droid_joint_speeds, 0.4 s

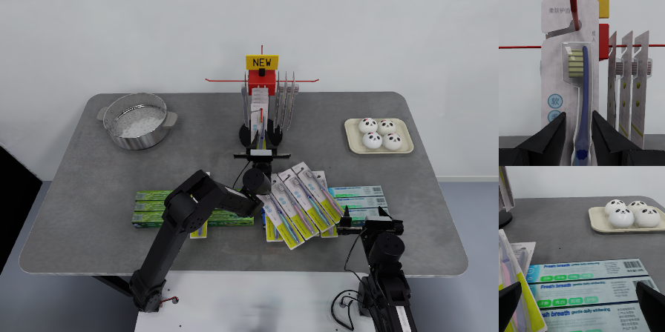R joints 3 2 0 -12 3 2, 239 -304 112, 97 -2 -26, -2 -100 -3, 92. L joints -47 130 68 84 -45 17, 460 -7 190, 97 0 24, 0 -100 -1, 21. Camera -153 3 918, 56 3 -83, 2 -100 -2

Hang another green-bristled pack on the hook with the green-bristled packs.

[0.00, 0.00, 0.00, 0.00, 0.00, 0.00, 0.00, 0.00, 0.00, 0.00, 0.00, 0.00, 0.00, 1.00]
